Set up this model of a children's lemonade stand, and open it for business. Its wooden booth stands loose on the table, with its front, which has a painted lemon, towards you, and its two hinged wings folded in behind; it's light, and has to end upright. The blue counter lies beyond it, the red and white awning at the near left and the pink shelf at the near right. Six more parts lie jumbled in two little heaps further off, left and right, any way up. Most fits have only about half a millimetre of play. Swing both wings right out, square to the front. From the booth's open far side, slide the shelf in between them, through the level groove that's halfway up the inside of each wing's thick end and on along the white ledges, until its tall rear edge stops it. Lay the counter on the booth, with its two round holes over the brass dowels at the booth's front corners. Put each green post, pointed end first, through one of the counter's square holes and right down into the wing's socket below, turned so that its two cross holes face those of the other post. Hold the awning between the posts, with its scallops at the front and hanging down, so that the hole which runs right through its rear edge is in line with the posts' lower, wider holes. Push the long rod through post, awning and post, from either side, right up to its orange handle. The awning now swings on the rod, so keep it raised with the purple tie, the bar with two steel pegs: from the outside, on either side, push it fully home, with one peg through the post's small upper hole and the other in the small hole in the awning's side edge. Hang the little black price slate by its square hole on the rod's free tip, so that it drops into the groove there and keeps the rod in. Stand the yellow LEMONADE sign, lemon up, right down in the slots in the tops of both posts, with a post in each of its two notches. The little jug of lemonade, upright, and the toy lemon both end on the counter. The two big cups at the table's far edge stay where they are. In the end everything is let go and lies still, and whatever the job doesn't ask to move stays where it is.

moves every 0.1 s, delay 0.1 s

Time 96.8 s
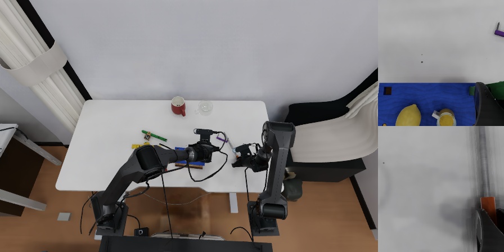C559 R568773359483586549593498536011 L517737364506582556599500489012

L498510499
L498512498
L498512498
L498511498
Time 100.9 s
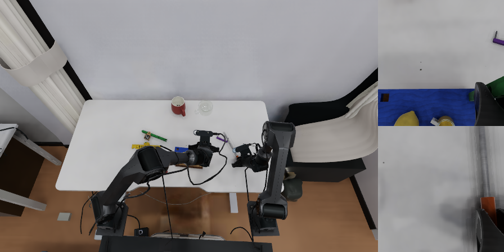C559 R568773359483586549593498536011 L517737365508576564599499489012

L499509496
L499510497
L499510497
L499509496
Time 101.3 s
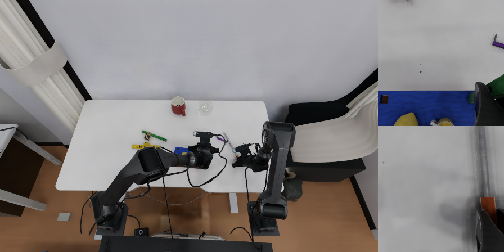C559 R568773359483586549593498536011 L517737365508575566599499489012

L499509496
L499510495
L499509495
L499509495
L499509495
L499509495
L499509495
L499509495
L499509495
L499509495
L499509495
L498506496501499500500
L497502497504498499500
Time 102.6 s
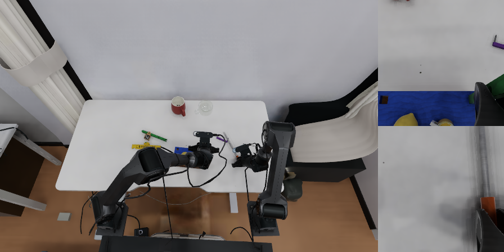C559 R568773359483586549593498536011 L517737366508574566599499489012

L498505496503499499500
L499509496
L499510497
L499510497
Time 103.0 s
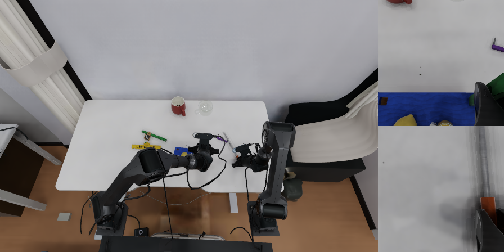C559 R568773359483586549593498536011 L517737366509572569599498490012

L499509496
L499509496
L499509496
L499509495
